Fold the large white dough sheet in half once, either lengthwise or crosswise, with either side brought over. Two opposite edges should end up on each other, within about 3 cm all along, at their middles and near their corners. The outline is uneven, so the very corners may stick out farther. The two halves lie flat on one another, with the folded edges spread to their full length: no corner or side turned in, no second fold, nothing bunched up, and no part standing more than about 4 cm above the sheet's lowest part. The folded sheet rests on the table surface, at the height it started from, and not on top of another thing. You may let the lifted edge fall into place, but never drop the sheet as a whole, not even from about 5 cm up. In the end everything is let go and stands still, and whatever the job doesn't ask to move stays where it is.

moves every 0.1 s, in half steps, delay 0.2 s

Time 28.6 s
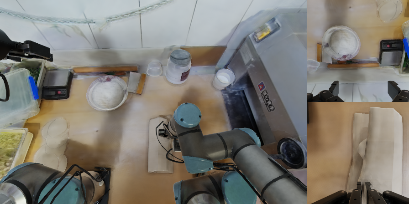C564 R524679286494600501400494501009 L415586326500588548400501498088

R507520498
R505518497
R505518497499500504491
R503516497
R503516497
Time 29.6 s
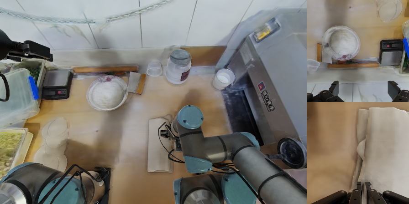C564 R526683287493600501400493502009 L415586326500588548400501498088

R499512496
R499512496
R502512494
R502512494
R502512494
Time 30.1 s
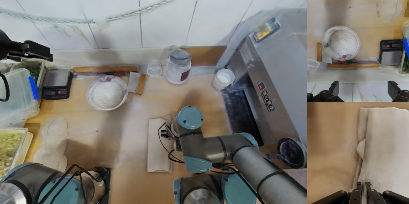C564 R526685287493600501400493502009 L415586326500588548400501498088

R502512494
R502510494
R499508496
R499506496
R499504496
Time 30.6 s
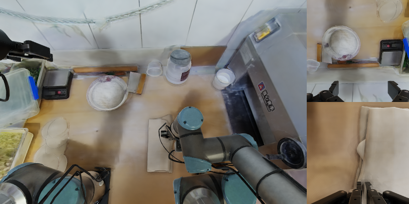C564 R526686287493600501400492502009 L415586326500588548400501498088

R499504496
R499504496
R499504496
R499504496
R499502496
R499502496499500502526
R499502496499500502526
R499502496499500502526
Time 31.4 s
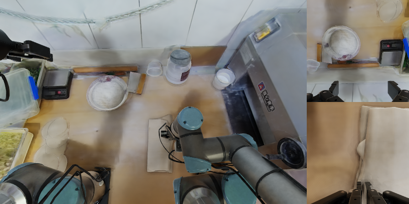C564 R527686287493600501400492502009 L415586326500588548400501498088

R499502496499500502526
R500502494499500502522
R500504494497500501506
R499502496
hold
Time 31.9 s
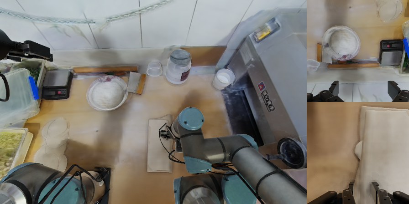C564 R526686287492600501400492502035 L415586326500588548400501498088

hold
hold
hold
hold
hold
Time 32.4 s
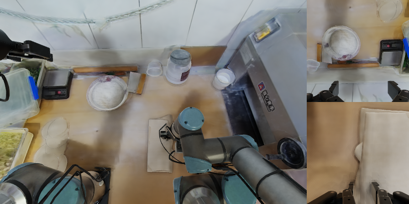C564 R526687286491600500400491502035 L415586326500588548400501498088

R500464506
R501430511
R506390527503500499530
R512360542503500499530
R520342561503500499540
R526334576500500500540
R522372562500500500540
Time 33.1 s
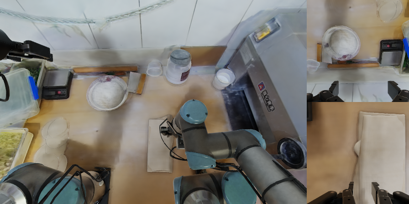C564 R527676289491600500400491502040 L415586326500588548400501498088

R527376570500500500528
R529376577500500500517
R524404563500500500512
R519432546500500500508
R510460527
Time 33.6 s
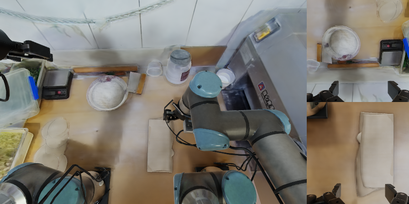C564 R530655300492600500400492502083 L415586326500588548400501498088

R506480513
R503492505
R501496503
hold
hold
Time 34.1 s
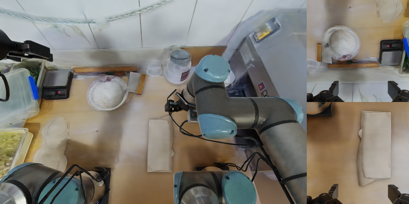C564 R532648304492600500400492502088 L415586326500588548400501498088

hold
hold
hold
hold
hold
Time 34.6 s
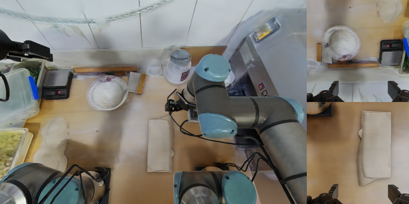C564 R532648305492600500400492502088 L415586326500588548400501498088

hold
hold
hold
hold
hold
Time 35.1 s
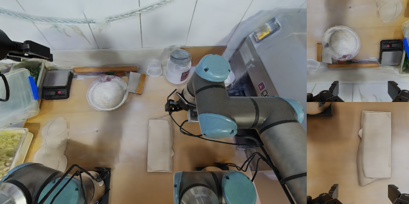C564 R532648305492600500400492502088 L415586326500588548400501498088

hold
hold
hold
hold
hold
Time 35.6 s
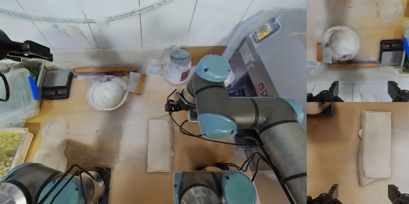C564 R532648304492600500400492502088 L415586326500588548400501498088

done
